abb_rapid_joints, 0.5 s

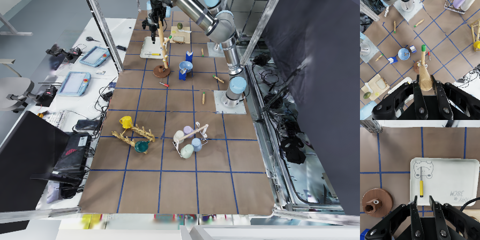R joints 90 -60 79 -113 -91 0, 701 -239 158, 6 0 -100, 1 -100 0, 38. L joints -104 -121 -27 -126 89 208, 585 91 480, -7 -1 -100, 64 76 -5, 35. Camera 447 1137 1015, -2 -49 -87, -100 -1 3
T_ROB_R: MoveAbsJ [90.4,-60.4,78.6,-113.3,-90.7,-0.3], vmax, fine, tool0;
T_ROB_R: g_MoveTo 37.7;
T_ROB_L: MoveAbsJ [-103.7,-120.8,-26.6,-126.2,89.3,207.7], vmax, fine, tool0;
T_ROB_L: g_MoveTo 35.0;

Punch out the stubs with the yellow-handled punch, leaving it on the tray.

T_ROB_R: g_MoveTo 38.0;
T_ROB_L: MoveAbsJ [-110.7,-130.0,-17.6,-122.6,91.2,198.0], vmax, fine, tool0;
T_ROB_L: g_MoveTo 0.1;
